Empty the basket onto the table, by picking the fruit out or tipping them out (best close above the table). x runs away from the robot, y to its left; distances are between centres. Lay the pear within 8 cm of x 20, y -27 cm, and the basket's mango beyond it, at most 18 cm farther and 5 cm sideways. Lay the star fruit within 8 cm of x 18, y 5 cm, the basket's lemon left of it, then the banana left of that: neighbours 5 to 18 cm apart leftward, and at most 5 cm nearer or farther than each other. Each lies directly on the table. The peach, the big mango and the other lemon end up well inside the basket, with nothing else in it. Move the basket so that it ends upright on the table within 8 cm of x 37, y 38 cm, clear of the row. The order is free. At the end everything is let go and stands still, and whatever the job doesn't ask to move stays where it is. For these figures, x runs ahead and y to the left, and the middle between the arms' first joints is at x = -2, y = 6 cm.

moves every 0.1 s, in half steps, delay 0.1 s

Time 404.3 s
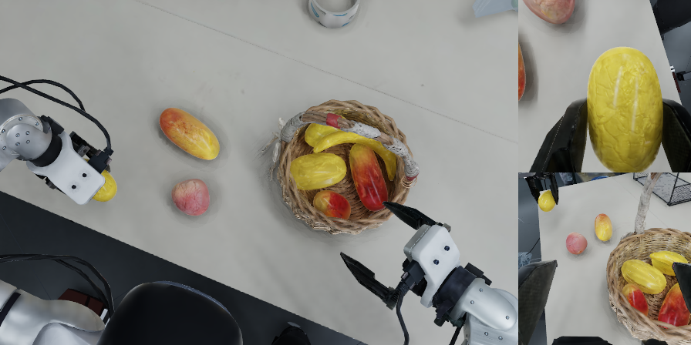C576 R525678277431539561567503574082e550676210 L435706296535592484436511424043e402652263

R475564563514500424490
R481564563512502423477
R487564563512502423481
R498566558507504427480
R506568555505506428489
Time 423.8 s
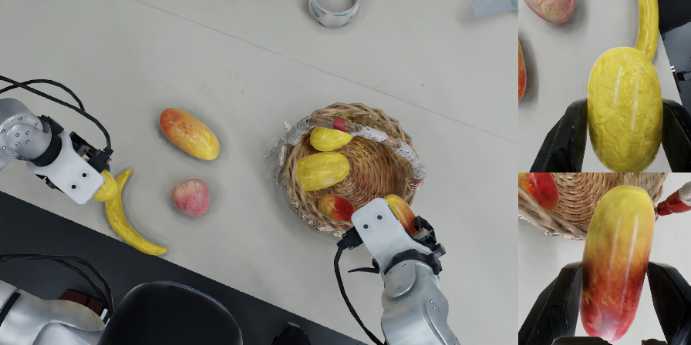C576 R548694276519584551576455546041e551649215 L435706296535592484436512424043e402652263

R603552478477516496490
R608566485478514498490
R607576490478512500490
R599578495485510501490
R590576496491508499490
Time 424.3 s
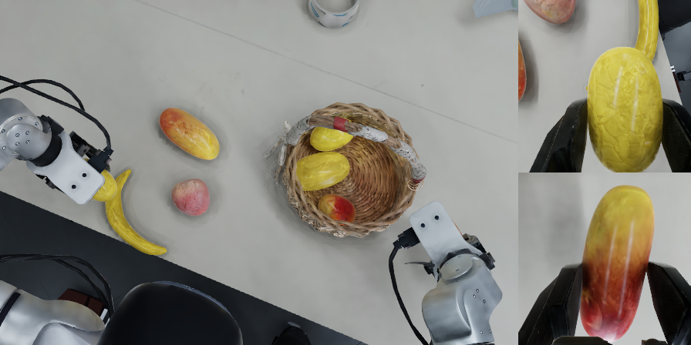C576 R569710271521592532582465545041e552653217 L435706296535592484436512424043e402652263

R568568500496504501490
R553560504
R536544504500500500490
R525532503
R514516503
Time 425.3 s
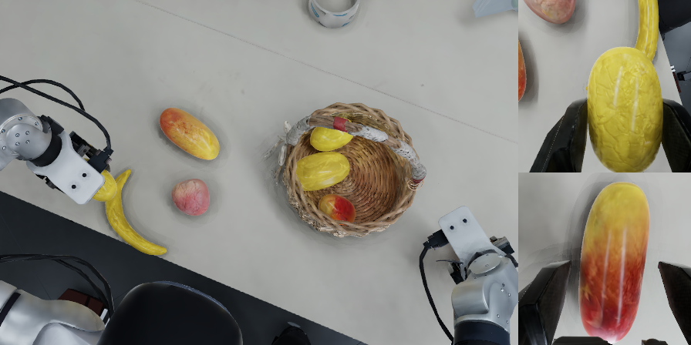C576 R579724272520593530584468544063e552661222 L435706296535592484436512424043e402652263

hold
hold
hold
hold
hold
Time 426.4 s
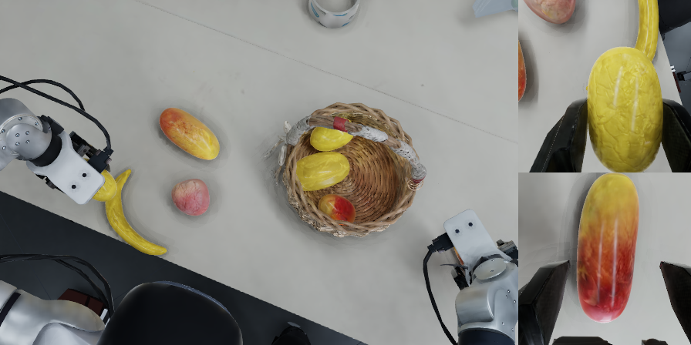C576 R578718270519593532585468541063e552657218 L435706296535592484436512424043e402652263

R402424513521508528500
R388424521527508533500
R378428522530506534507
R379432524532506535507
R380440528532504533510
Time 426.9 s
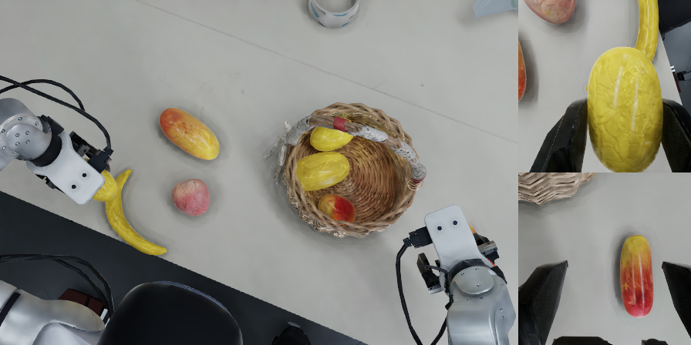C576 R557701274505586550593478530069e550649211 L435706296535592484436512424043e402652263

R381448530531504531507
R381466543530502527508
R386480549528504524506
R397502562525504521500
R411516570521504516500
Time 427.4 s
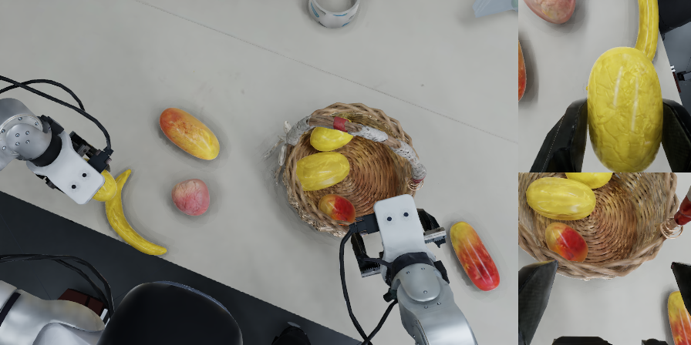C576 R534694284493573568597488523081e550650213 L435706296535592484436512424043e402652263

R436536575513504512500
R457552574505504509500e501582581
R486554576500506506500e491574574
R503546576498504505500
R514540565491502505500
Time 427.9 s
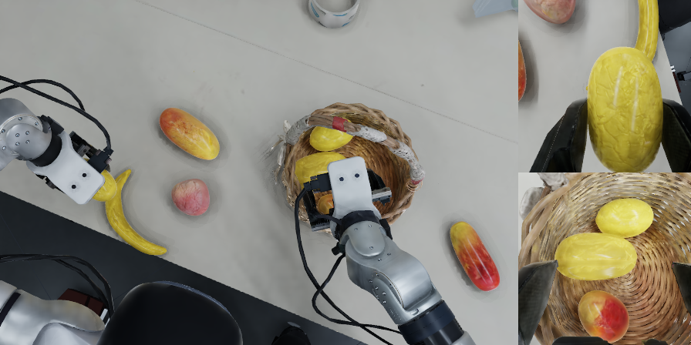C576 R523705301488568572598496521081e551664229 L435706296535592484436512424043e402652263

R516534558490500508500
R510520533493500505500
R507510512
R496500501
R492496501
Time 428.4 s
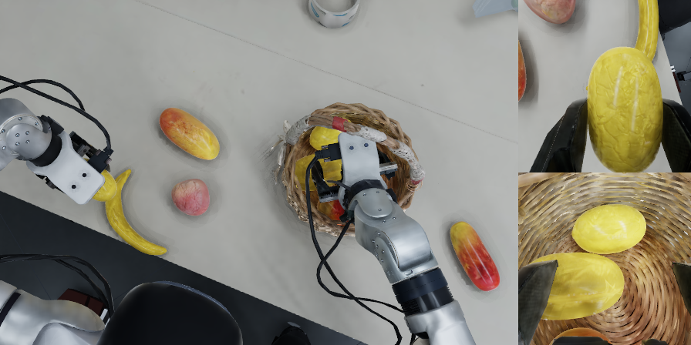C576 R526709308487571569598499519081e548667236 L435706296535592484436512424043e402652263

R489496500
R489496500
R490496502
R490496502
R489496500
R489496500
R489496500
R489496500
R487496500
R490496502
R492496501
R492496501
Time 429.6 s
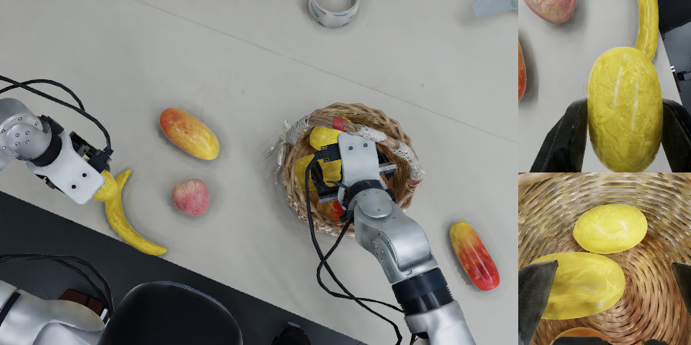C576 R526709308486571569598499520081e548667236 L435706296535592484436512424043e402652263

R492496501
R493496503
R493496503
R496498501
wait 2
R498498522509500507500
R497496544518502513500
R503508552512498510500
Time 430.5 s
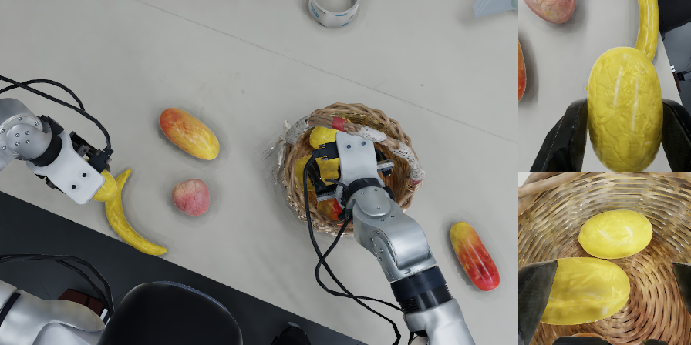C576 R524709311483567572598503521081e547668238 L435706296535592484436512424043e402652263

R505520547501492508500
R503538535492494501500
R502550527490500495500
R501548521491502493500
R503538520493502494500
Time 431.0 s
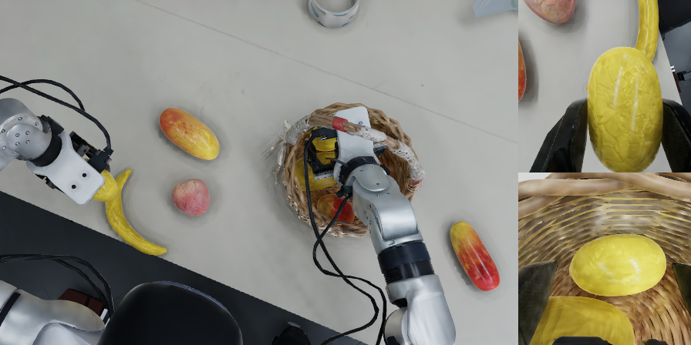C576 R523717319479570569597506524081e542671245 L435706296535592484436512424043e402652263

R508520514497502497460
R505508507499500498460
R505500502499500498460
R501500502499500498460
R501500502499500498460
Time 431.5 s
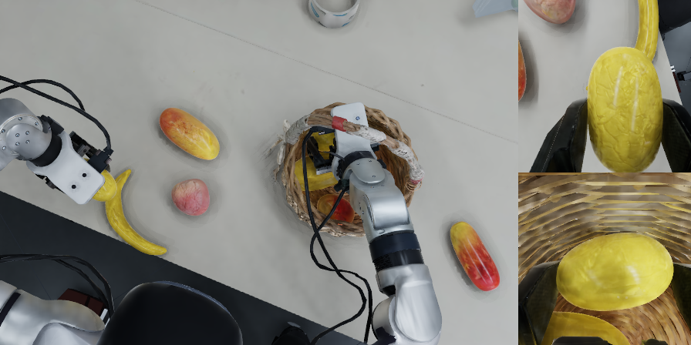C576 R523719321480571568597506523070e540672247 L435706296535592484436512424043e402652263

R498500501499498498460
hold
R499484498506500500490
R500466494513502500490
R496450489520502501490
R489438489523500504490
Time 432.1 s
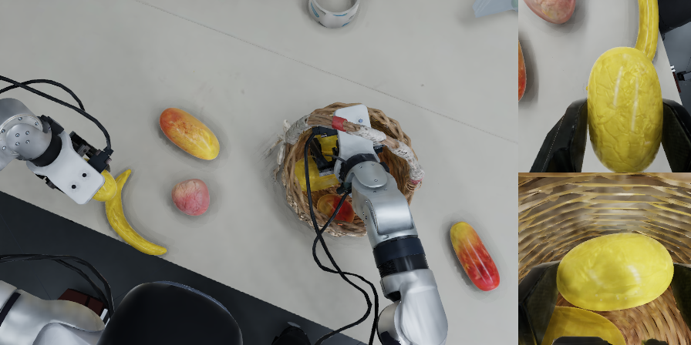C576 R525716319482568571598503522070e542672243 L435706296535592484436512424043e402652263

R482434481529498502490
R479432474532496499490
R472434455535492496490
R466434444534490494490
R459426436529484493490
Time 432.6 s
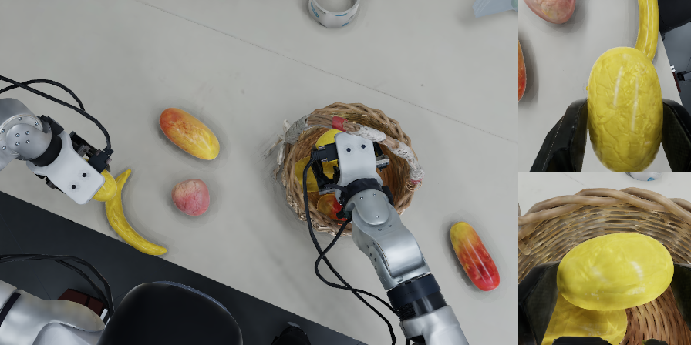C576 R523705310482553583597496523070e549669232 L435706296535592484436512424043e402652263

R452418435525480493490
R436418428516472496490
R418426420504464500490
R396458417494456502490
R385488415487452500490
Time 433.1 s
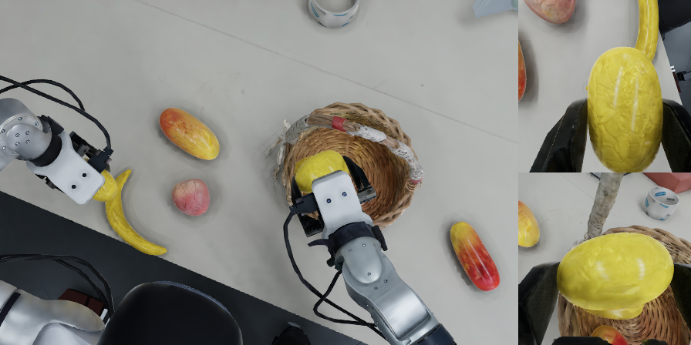C576 R510688295467545583590488542070e552663222 L435706296535592484436512424043e402652263

R382538418480450499490e497528520
R390570424475452497490e493552539
R403596434474454493490
R419608445474458488490
R434612454474464486490
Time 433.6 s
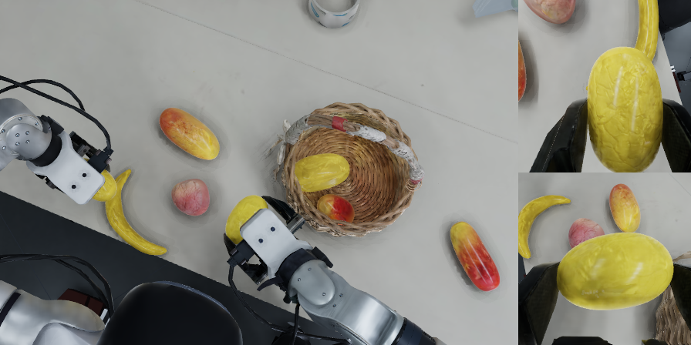C576 R485701279440556557567497574070e550669228 L435706296535592484436512424043e402652263

R446608465476470488490
R462594474481476488490
R470584482483480489490
R481566488486488492490
R486550492490490495490
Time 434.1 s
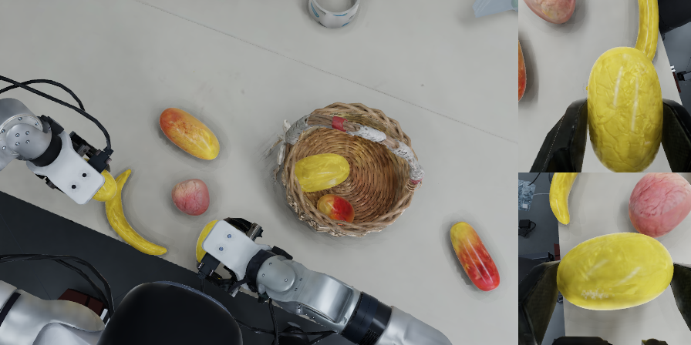C576 R475719274435567537553504585070e544679236 L435706296535592484436512424043e402652263

R493530494494494496490
R495516493
R495506491498498501514
R495504493498498501512
R495504493498498501510
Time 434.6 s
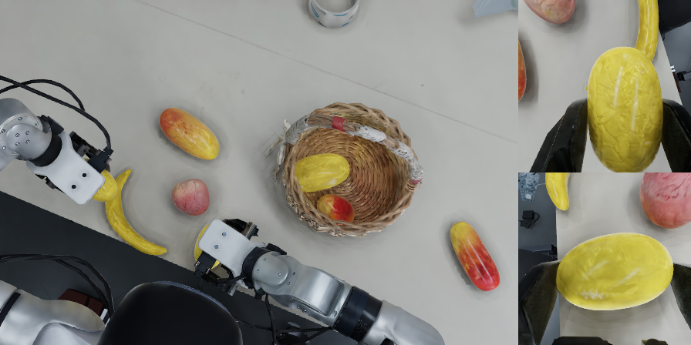C576 R475723275436569535551504586079e542681238 L435706296535592484436512424043e402652263

R495504491
R495504491
R495504491
R495504491
R495504491
R495504491
R495502493
R495500493
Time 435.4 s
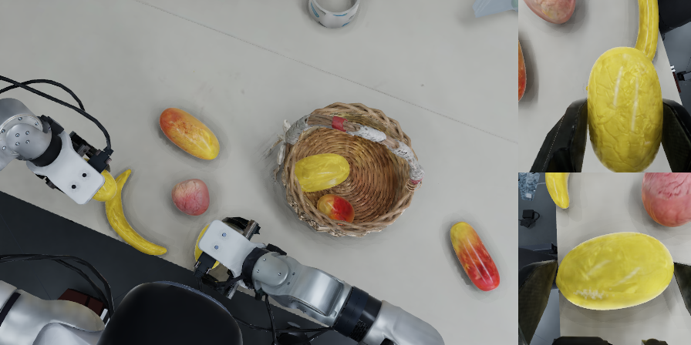C576 R475723274436569534551504586081e542681238 L435706296535592484436512424043e402652263

R495500493
R495500493
R495500493
R495500493
R496502495
R497502497
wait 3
R513484489501496497500
R527470481500494494500
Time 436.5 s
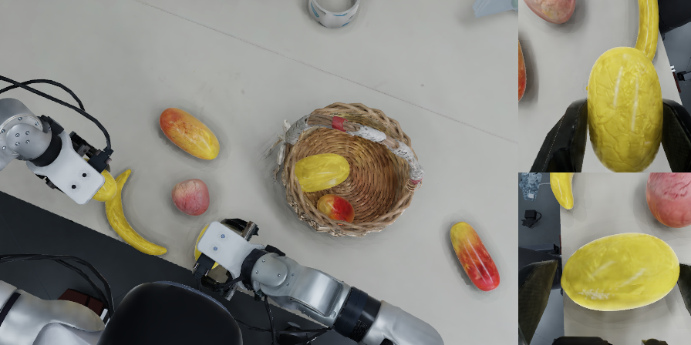C576 R475723274436569534550505586081e543679237 L435706296535592484436512424043e402652263

R542448480501488487500
R547436482500486483500
R559422499503482475500
R568414515505480468500
R577418533507480461500
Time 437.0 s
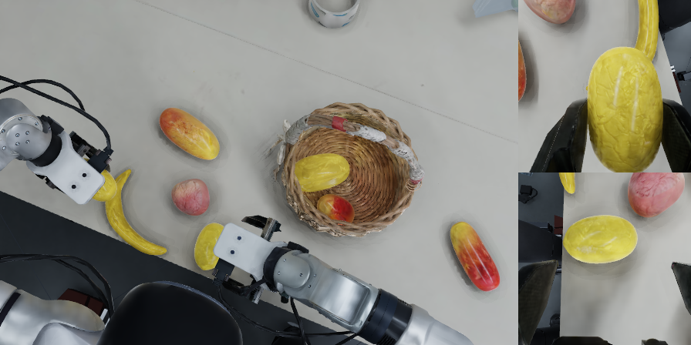C576 R487707273445578530539492592081e548665236 L435706296535592484436512424043e402652263

R583426544508484459500
R595440560511490455492
R604448566513492455492
R607466569511494455494
R605476574511494455500
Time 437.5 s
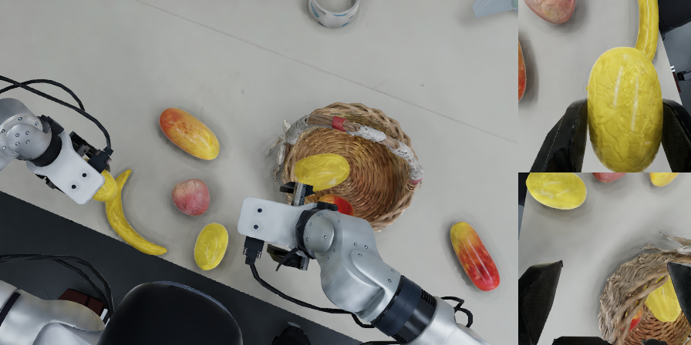C576 R505694283467590529520477595073e547651238 L435706296535592484436512424043e402652263

R591498572510494458500
R579514568509494462500
R566538561509494467500
R555550556508496469500
R538556543503496475500
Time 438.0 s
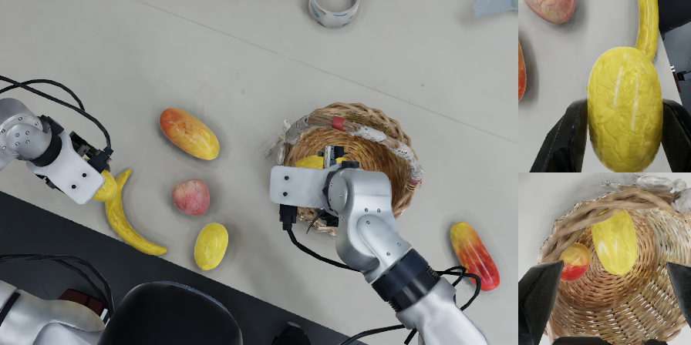C576 R519700296489595530505470595072e544650242 L435706296535592484436512424043e402652263

R527552537501498480500
R521528526502500489500e491524516
R518506519504504494500e498514505
R514490514506504498500
R508484514508504499500
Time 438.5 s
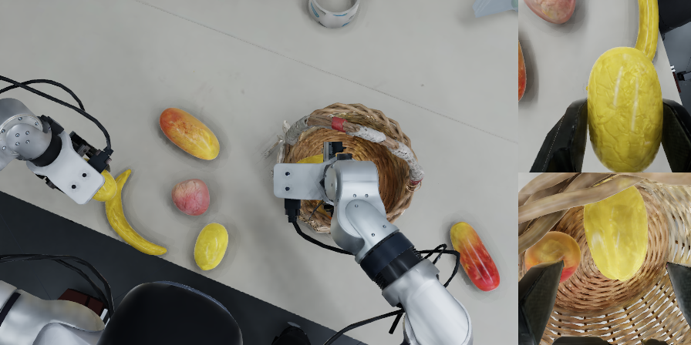C576 R522708299496596528500472596072e542655246 L435706296535592484436512424043e402652263

R507486512506504498500
R506486511506504498500
R508488510506504498500
R506488511
R507486512506502500500
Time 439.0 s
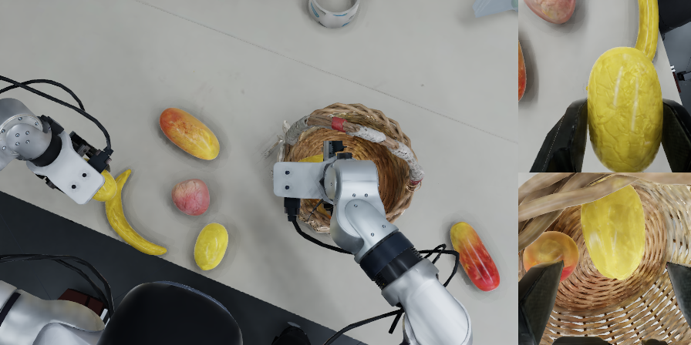C576 R522708299496596528501472596072e542655246 L435706296535592484436512424043e402652263

R509486512506502498500
R507488512506502498500
R509488512506504498500
R509488512506504498500
R509488512506504500500
R519500516503496486500
R531512520503490473500
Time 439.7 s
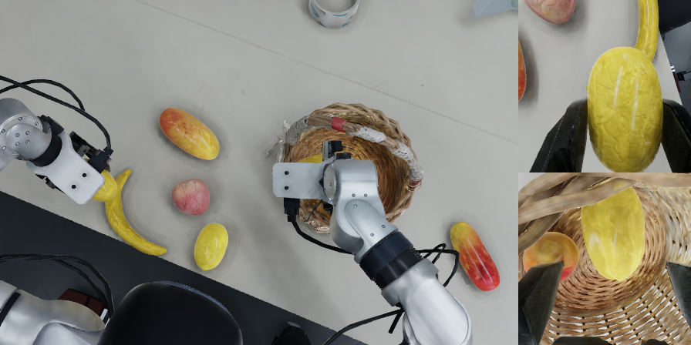C576 R521709299496596529499471596072e542655247 L435706296535592484436512424043e402652263

R523526521498488477500
R507530519492490490500
R487530516495494510500
R478532510497496527500
R472532506499496530500
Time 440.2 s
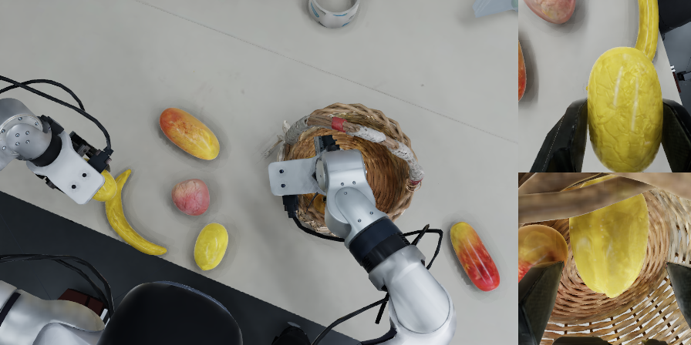C576 R521715303497596527489473596071e539658250 L435706296535592484436512424043e402652263

R470530505495496527500
R484514504499500515460
R498504501500502506460
R503494503503504503460
R506492504503504501460
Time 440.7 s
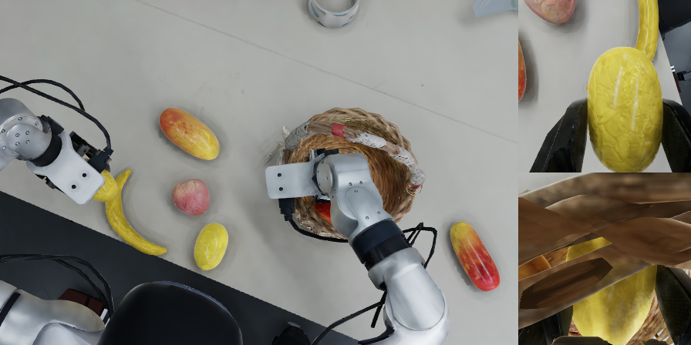C576 R517721302485596523489475596047e539663250 L435706296535592484436512424043e402652263

R507492506503504501460
R507492506503504501460
R505492507
R507492506
R507492506
R507492506
R507492506
R507492506
R505492507
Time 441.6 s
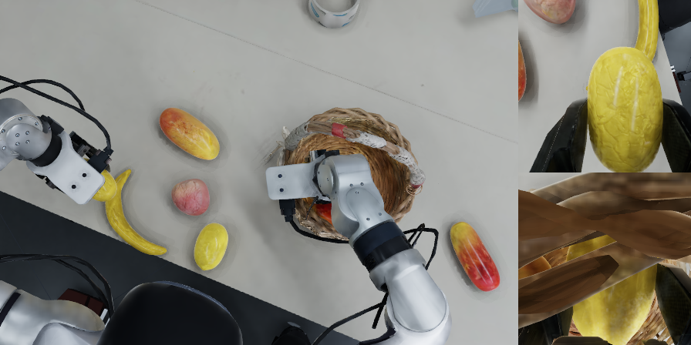C576 R517720302485596523489475596047e539663250 L435706296535592484436512424043e402652263

R503492507
R502494506
R502496506
R502494506
R501496504
R500496504
R500496504
R501494504
R501496504
R500496504
R500496504
R503480503504500499490
R506466500507500497490
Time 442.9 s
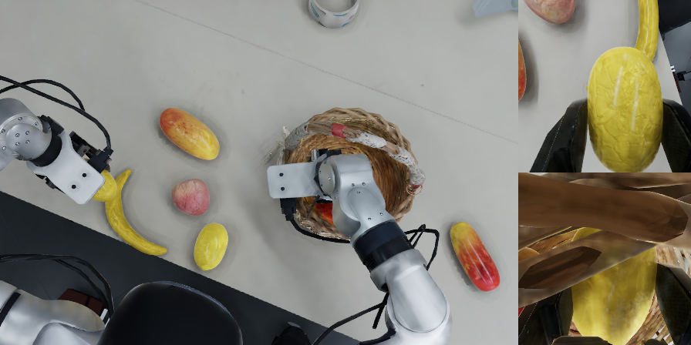C576 R518720302485596524490474596047e540661249 L435706296535592484436512424043e402652263

R509446496513498495490
R509436495516496496490
R511426489518494496490
R511418483515494494490
R504414471513490495490
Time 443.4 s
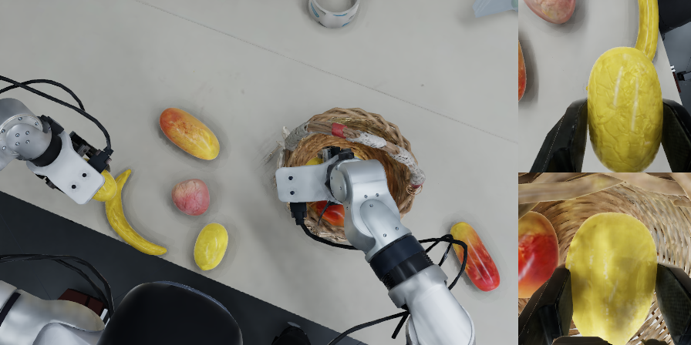C576 R522705300489593535488464593047e544655243 L435706296535592484436512424043e402652263

R494416462509486496490
R474424443504480499490
R455432431499474498490
R430460417494468500490
R417482410488464502490
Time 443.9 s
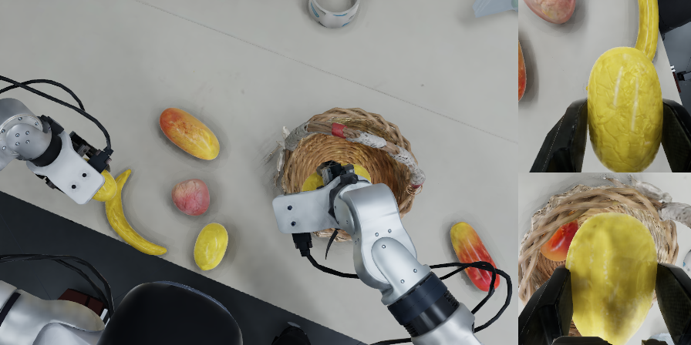C576 R516689288485592536473461588047e547647235 L435706296535592484436512424043e402652263

R412522407484464502490
R414548413484466502490e499520520
R429584431484468502490e498542535
R444600446486468503490
R466606472496474500490
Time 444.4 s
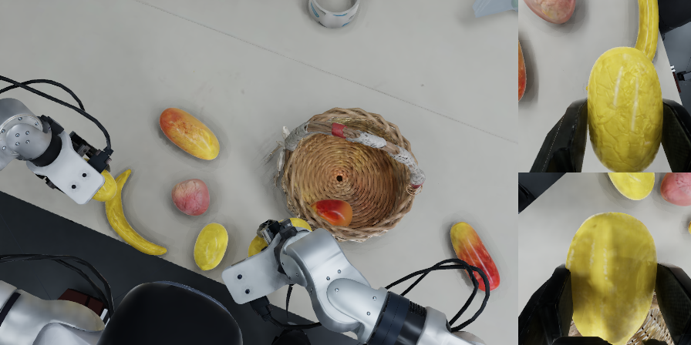C576 R498701270474595517451472583047e547651237 L435706296535592484436512424043e402652263

R478610481495478498490
R488596492499484498490
R495584498499488498490
R499562503501492497490
R498548501501492497490
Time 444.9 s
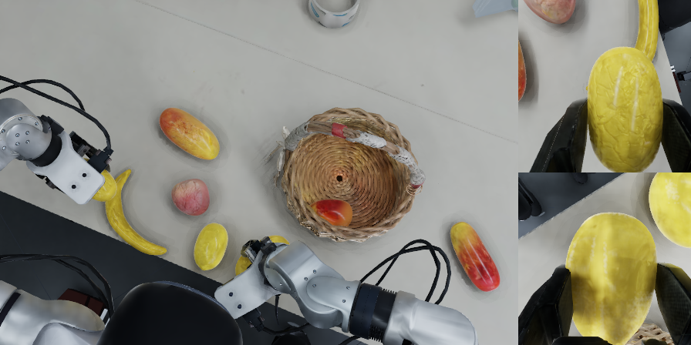C576 R494721267473595511442474577047e545661242 L435706296535592484436512424043e402652263

R501526502
R500514500
R499506498500498500527
R497506497500498500527
R499506496500498500521
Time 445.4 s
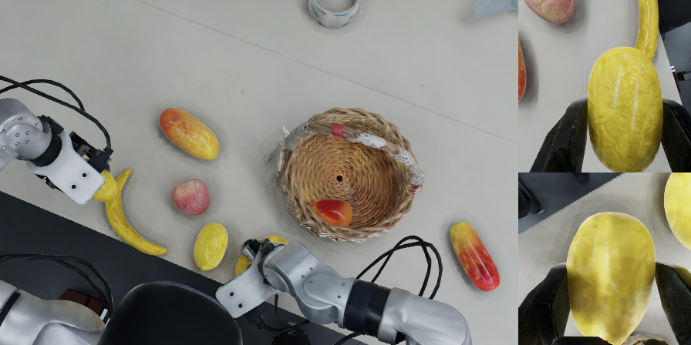C576 R495723268473596512441474577069e545663243 L435706296535592484436512424043e402652263

R499506496
R499504496
R501504497
R499504496
R499504496
R499504496
R499504496
R499504496
R499504496
R499504496
R499504496
hold
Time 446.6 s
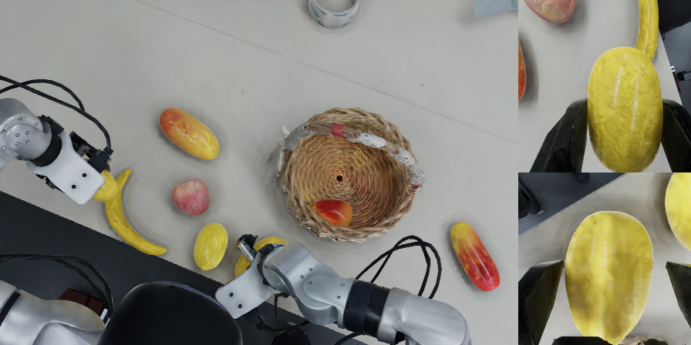C576 R494724267473596512441474576072e545663243 L435706296535592484436512424043e402652263

hold
hold
hold
R509480495499498498500
R518460491499496496500
R526438495499492492500
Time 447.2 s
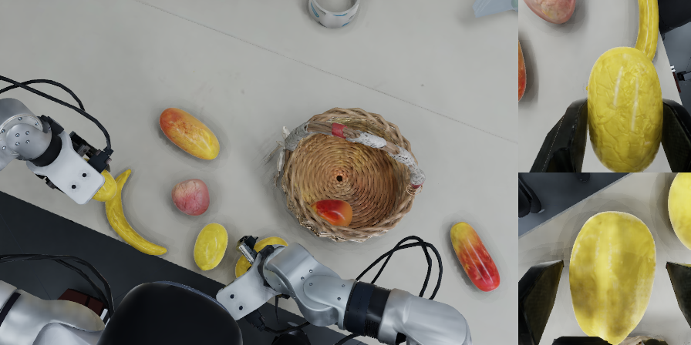C576 R496721267475596513439474575072e545661242 L435706296535592484436512424043e402652263

R526428496496490491500
R537416512499486485500
R547408523499482481500
R557410543504480477500
R564414555506480476500
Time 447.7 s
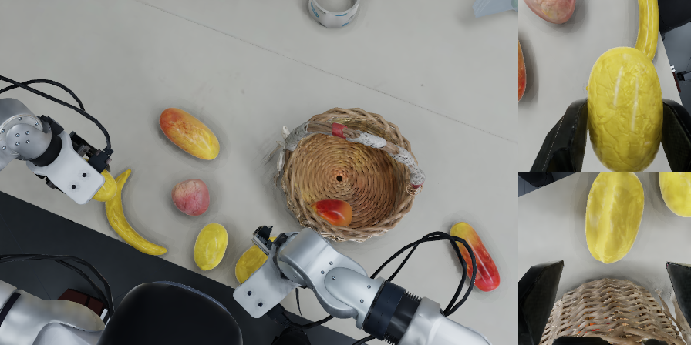C576 R505703271487598512427482566072e547650238 L435706296535592484436512424043e402652263

R565432565506480476500
R567448569507480478500
R562478569507478480500
R563500570510478481500
R554530559506480483500
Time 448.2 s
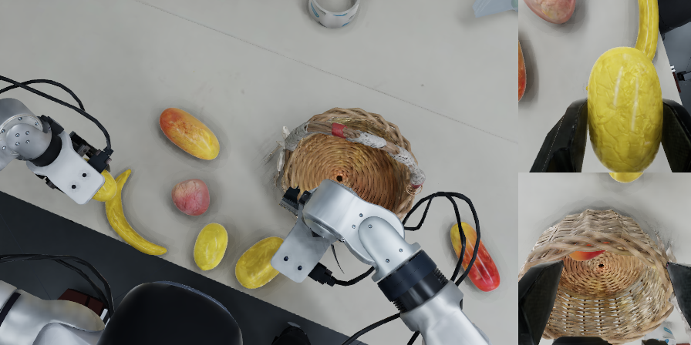C576 R518695285501599515414493551072e544648241 L435706296535592484436512424043e402652263

R549550550503482486500
R535554536499486492500
R529550525496490495500
R518526514
R512506508
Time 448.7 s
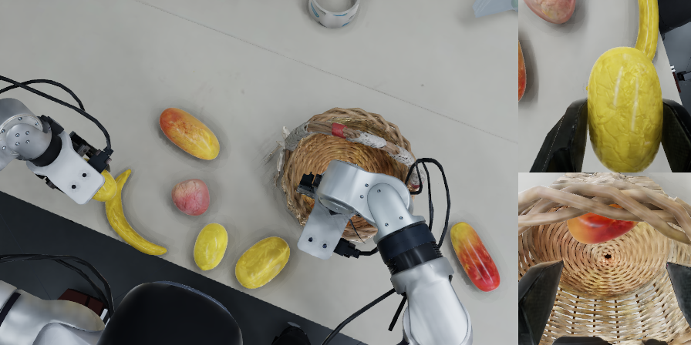C576 R524707292505599513409500540072e542653247 L435706296535592484436512424043e402652263

R507494506
R504494505
R504494505
R502494506
R502494506
R502494506
R501494504
R503494503
R501494504
